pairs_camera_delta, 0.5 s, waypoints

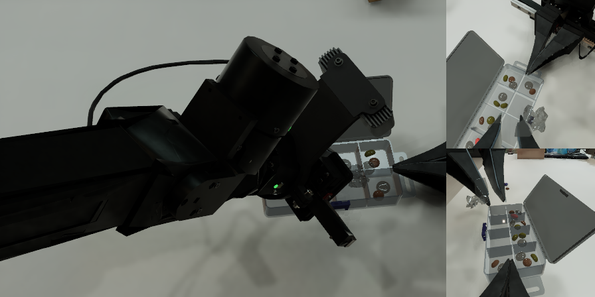R 177 19 752, -97 4 23, 8 -87 49, 0. L 99 15 709, 60 4 80, 52 75 -42, 16. Camera 695, 0 -49 -87

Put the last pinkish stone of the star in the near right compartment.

R: position x=+2 y=+9 z=+9 rotation rx=-0.9 ry=+2.7 rz=-2.2 | L: position x=-188 y=+7 z=+14 rotation rx=-11.1 ry=-21.7 rz=-14.2 grip=+4
